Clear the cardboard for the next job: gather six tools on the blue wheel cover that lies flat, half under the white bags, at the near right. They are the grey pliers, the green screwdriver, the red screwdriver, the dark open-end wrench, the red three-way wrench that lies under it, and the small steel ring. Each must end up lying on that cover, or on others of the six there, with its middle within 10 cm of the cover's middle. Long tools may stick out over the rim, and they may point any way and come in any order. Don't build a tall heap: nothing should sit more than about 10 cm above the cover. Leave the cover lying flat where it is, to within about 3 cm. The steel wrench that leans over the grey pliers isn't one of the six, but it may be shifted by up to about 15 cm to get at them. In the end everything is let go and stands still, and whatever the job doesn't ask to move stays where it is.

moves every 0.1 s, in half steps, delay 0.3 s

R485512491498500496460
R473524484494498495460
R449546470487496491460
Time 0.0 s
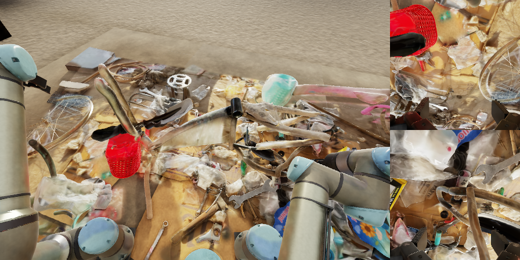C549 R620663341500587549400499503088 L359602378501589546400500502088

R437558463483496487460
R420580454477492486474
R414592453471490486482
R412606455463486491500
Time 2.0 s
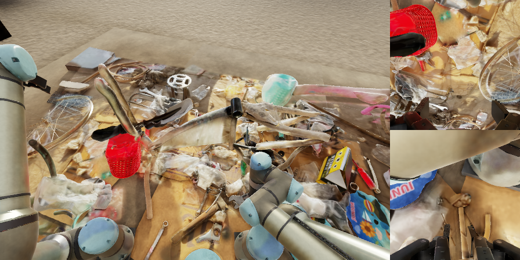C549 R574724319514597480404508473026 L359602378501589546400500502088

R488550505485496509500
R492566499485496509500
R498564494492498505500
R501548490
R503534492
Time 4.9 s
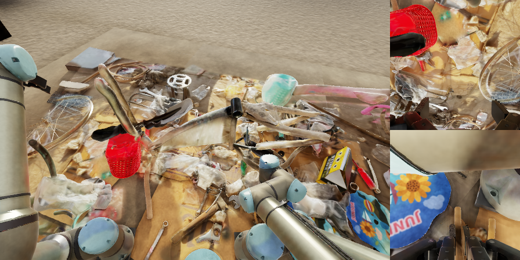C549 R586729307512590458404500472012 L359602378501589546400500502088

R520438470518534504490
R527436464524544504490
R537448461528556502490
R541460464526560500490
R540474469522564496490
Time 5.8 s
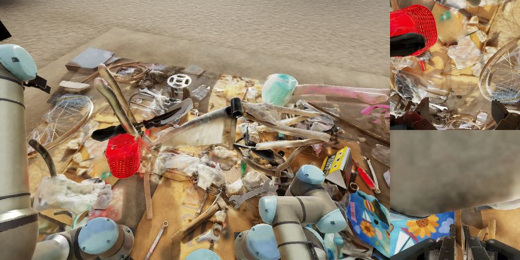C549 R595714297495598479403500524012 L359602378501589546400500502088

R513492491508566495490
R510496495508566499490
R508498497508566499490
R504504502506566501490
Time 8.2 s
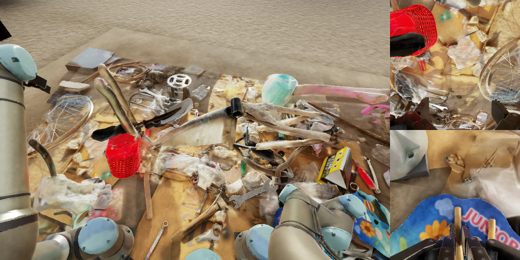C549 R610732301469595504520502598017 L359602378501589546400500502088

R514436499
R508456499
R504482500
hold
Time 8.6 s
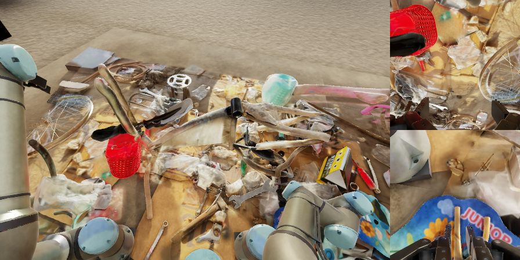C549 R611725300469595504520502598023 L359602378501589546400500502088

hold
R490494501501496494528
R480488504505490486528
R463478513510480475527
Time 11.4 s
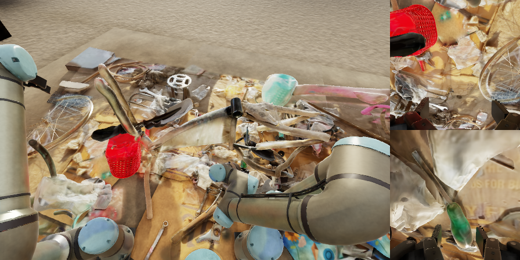C549 R567728371554571545418531549051 L359602378501589546400500502088

hold
R501510514501494494500
R504518528501486488500
R517524541501480484500
R528522544501478488500
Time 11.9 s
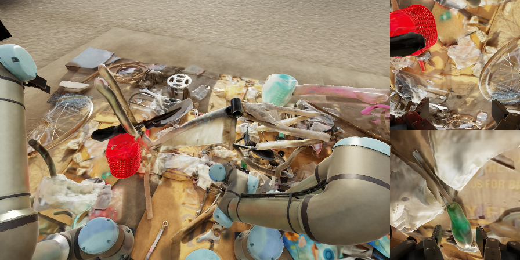C549 R567728371554571545418531549051 L359602378501589546400500502088

R532520542501486492500
R527516536500492496500
R520512526
R516508521
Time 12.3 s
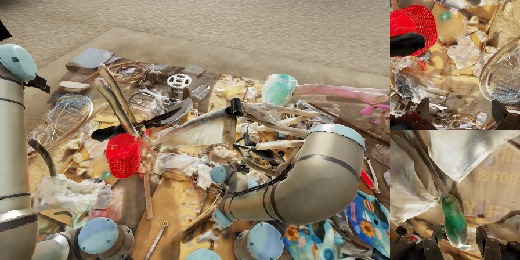C549 R570732379553567552416537539051 L359602378501589546400500502088

R507506511
R502502506
hold
hold
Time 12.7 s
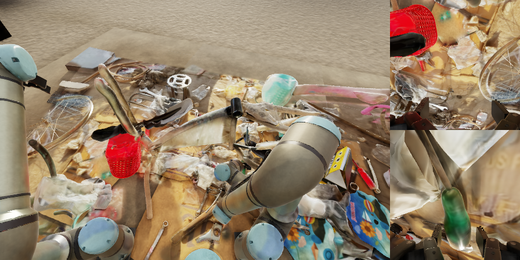C549 R573734384553566553415538537051 L359602378501589546400500502088

hold
R504502500
R506504498
R504504498500500500460
R502502498500500500460
R500500500500500500460
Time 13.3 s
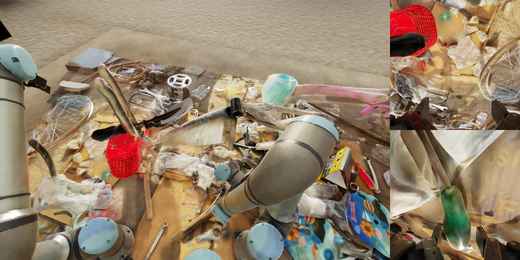C549 R574735384553566553415538537051 L359602378501589546400500502088

R500500498500500500464
R502502498500500500464
R502500498500500500464
R500500500
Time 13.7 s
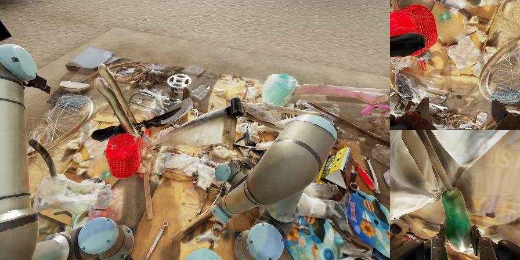C549 R574735384553566553415537537036 L359602378501589546400500502088

hold
hold
hold
hold
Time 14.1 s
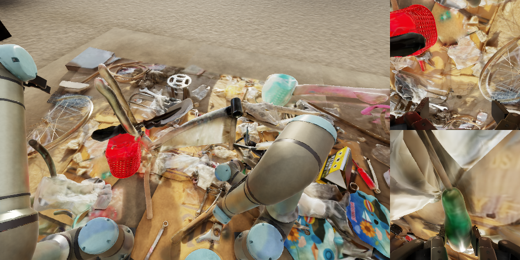C549 R574735384553566553415538537036 L359602378501589546400500502088

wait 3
R493494509502496500490
R485490515506494498490
R478482526508490497490
R476482528510488497490
R475480532510486497490
R476482530510486495490
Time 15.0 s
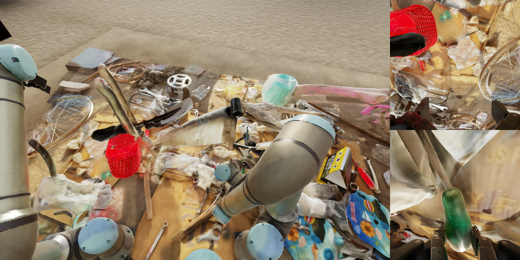C549 R572734385552565556414537536036 L359602378501589546400500502088

R476484530507486493490
R476484530507486491490
R475486532507488491490
R474488530507488491490
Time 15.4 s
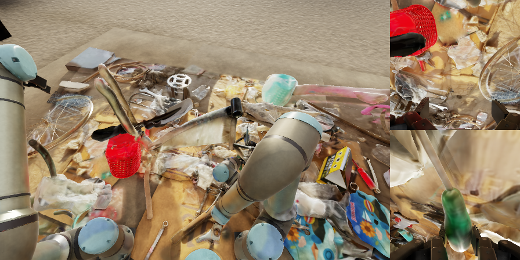C549 R568731390548561563412537531036 L359602378501589546400500502088

R466488527503488490490
R460486521501488488490
R457480496497492490490
R461474471496496494490
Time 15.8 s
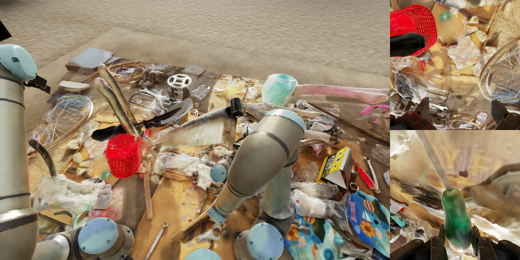C549 R563728397545555570412540525036 L359602378501589546400500502088

R468472454494498499490
R476478454494498499490
R487488469
R495494486
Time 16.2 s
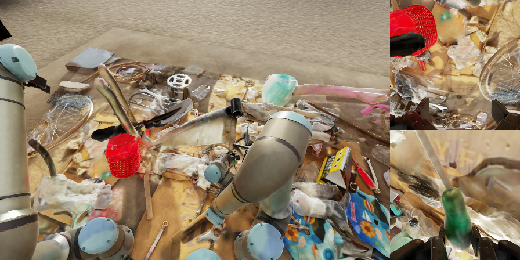C549 R555724395545554571413546520036 L359602378501589546400500502088

hold
hold
hold
R492484479498498498490
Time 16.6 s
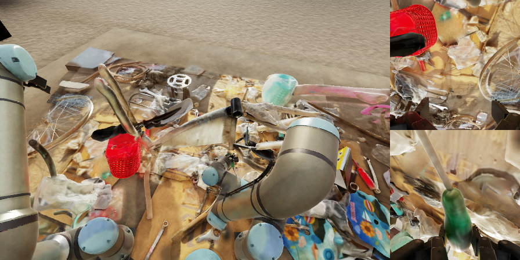C549 R553722390545555570413546518036 L359602378501589546400500502088

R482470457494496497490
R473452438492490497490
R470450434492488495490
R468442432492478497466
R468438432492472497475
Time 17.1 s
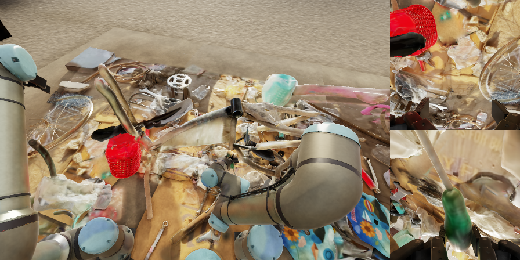C549 R551719385544556570414548516035 L359602378501589546400500502088

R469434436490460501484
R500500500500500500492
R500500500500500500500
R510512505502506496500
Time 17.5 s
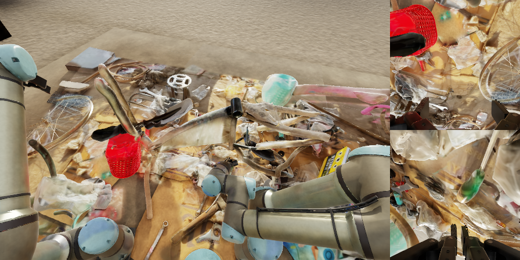C549 R545708373535559572414551500004 L359602378501589546400500502088

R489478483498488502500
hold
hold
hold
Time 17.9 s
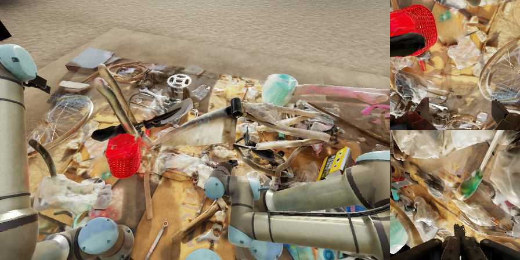C549 R544706371532560573414551497000 L359602378501589546400500502088

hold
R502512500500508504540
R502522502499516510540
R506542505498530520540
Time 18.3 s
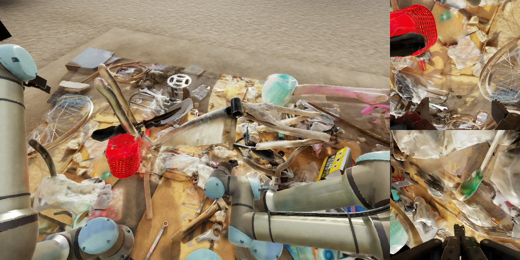C549 R545706371532560573414551497000 L359602378501589546400500502088

R509552511496536528536
R516566519495542537523
R520570524493542541510
R522564526493538539500
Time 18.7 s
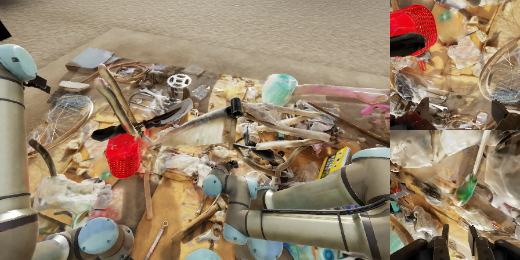C549 R545710372535562570411545504029 L359602378501589546400500502088

R522556526495530535500
R520540520498518526500
R521532516498512520500
R513516507499504510500
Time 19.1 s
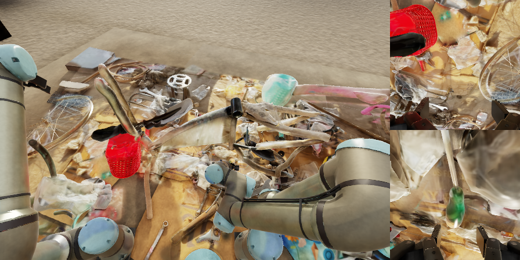C549 R549723376535575557407521529052 L359602378501589546400500502088

R506508503
hold
hold
hold
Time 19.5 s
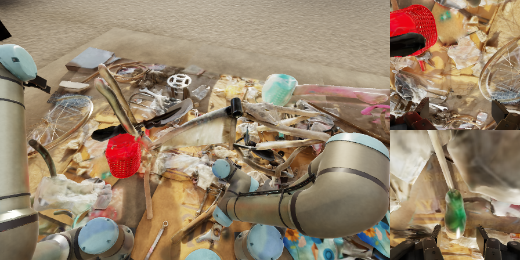C549 R551728379530579554407510536052 L359602378501589546400500502088

hold
R513512509500502506500
R524524518501502514500
R526536520499502512500
R515538515
R507534509
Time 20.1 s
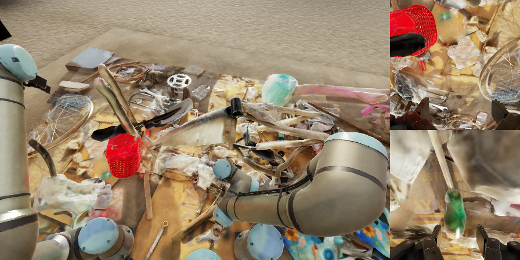C549 R552728379529579554407509536052 L359602378501589546400500502088

R503526508
R502514504
R500506502
hold
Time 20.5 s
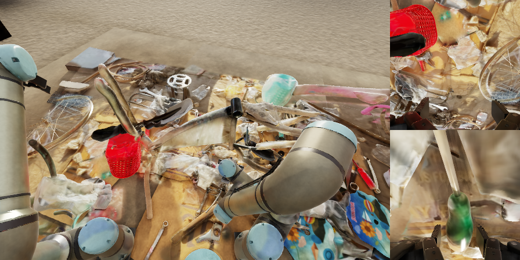C549 R555735383525581553407505537052 L359602378501589546400500502088

hold
R500500500500500500460
R500498500500500500460
R500498498500500500460
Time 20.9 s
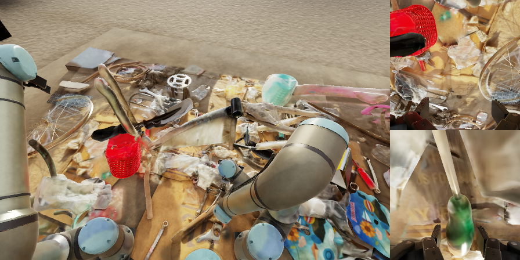C549 R555737383525581553407505537052 L359602378501589546400500502088

R500498498500500500463
R497486492500500500463
R499476486500500500463
R494462476498500498490
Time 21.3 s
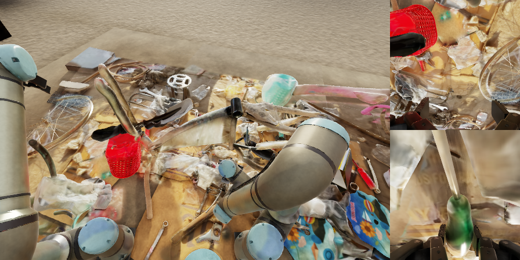C549 R555737383525581553407505537038 L359602378501589546400500502088

R490460471496502494490
R485458469494502495490
R488462471496500494490
R495476482
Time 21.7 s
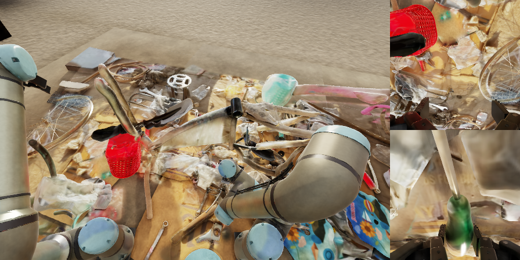C549 R555732380526581552407506537038 L359602378501589546400500502088

R496490494
hold
hold
hold
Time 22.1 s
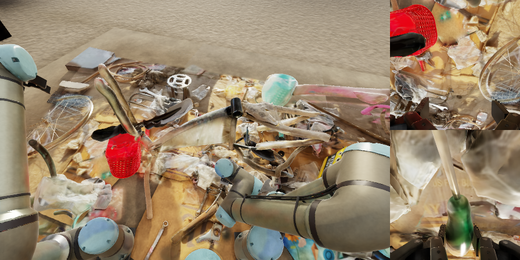C549 R553727375529582550407510537038 L359602378501589546400500502088

hold
R500480476494498500490
R500462452490494499490
R506444427486486503490
R515442420488478505490
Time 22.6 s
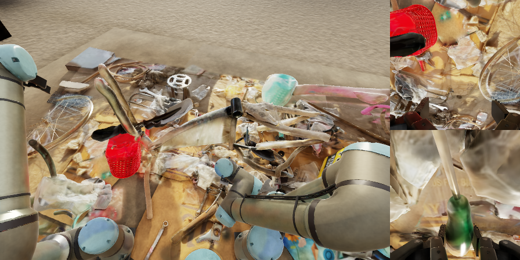C549 R553726375529582550407511536038 L359602378501589546400500502088

R530444421489468509490
R536450427489464511490
R541462442487460515490
R540468454487460515490
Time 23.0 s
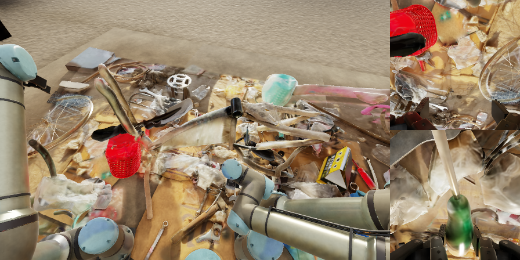C549 R554718364524586546405512529038 L359602378501589546400500502088

R539476465489458515490
R537480467491460515490
R537484461493460515490
R538490453495460510490
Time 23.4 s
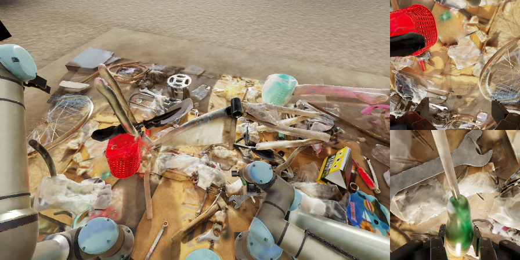C549 R562710352503591542400504501038 L359602378501589546400500502088

R537494439499456508490
R538496431500456506490
R536502425502456506490
R534504423504460504490
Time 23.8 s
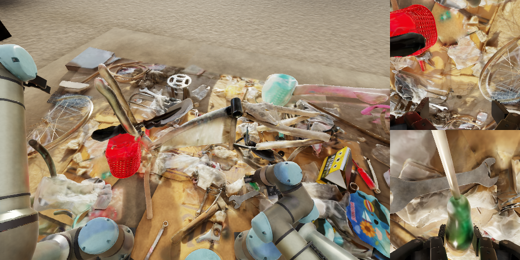C549 R569707344486592537403495475038 L359602378501589546400500502088

R528506427506462505490
R524508428506464505490
R521512436507466507490
R519512442507468509490
